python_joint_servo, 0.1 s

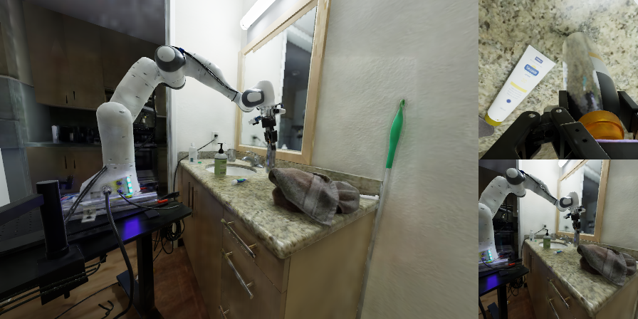R joints -19 29 -25 -91 14 128 -4, 470 562 170, 15 14 -98, -71 70 0, 50. Camera 821 -220 219, -58 80 -14, 80 59 5
arm.servo_j([-0.334, 0.509, -0.436, -1.580, 0.249, 2.235, -0.063])
arm.gripper.move(0.050)

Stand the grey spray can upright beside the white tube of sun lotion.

arm.servo_j([-0.340, 0.539, -0.426, -1.567, 0.263, 2.252, -0.065])
arm.gripper.move(0.010)
